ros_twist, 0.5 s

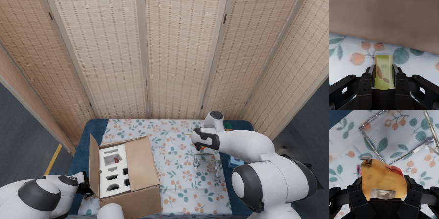R 531 -179 157, 5 7 -100, -84 55 0, 63. L 283 490 32, 22 -44 -87, -88 -47 1, 28. Camera -50 63 1132, 68 0 -74, 2 -100 1

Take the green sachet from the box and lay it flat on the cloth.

right_twist: {linear: {x: 0.000, y: 0.000, z: 0.000}, angular: {x: 0.00, y: 0.00, z: 0.00}}
right_gripper: {position: 0.050}
left_twist: {linear: {x: 0.001, y: 0.001, z: -0.001}, angular: {x: 0.00, y: 0.01, z: 0.00}}
left_gripper: {position: 0.018}
